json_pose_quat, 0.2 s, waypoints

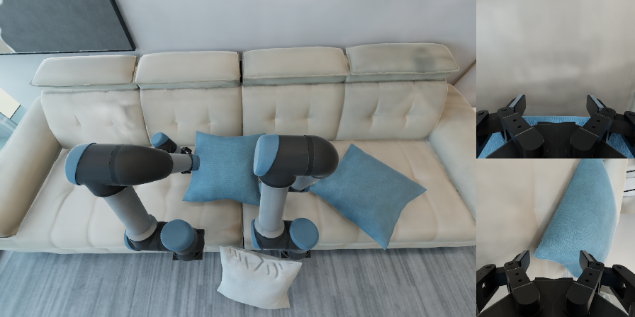R 303 -339 489, -9 -84 -53, -5 -52 85, 69. L 429 284 457, 5 -33 -94, 99 -12 9, 85. Camera -186 -12 1516, 53 2 -85, -1 -100 -3
{"right": {"position": [0.303, -0.339, 0.489], "rotation": [0.485, 0.873, -0.045, -0.029], "gripper": 0.069}, "left": {"position": [0.429, 0.284, 0.457], "rotation": [0.142, 0.743, 0.647, -0.093], "gripper": 0.085}}

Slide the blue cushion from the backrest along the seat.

{"right": {"position": [0.306, -0.317, 0.555], "rotation": [0.365, 0.931, -0.011, -0.008], "gripper": 0.083}, "left": {"position": [0.421, 0.237, 0.457], "rotation": [0.137, 0.740, 0.649, -0.114]}}
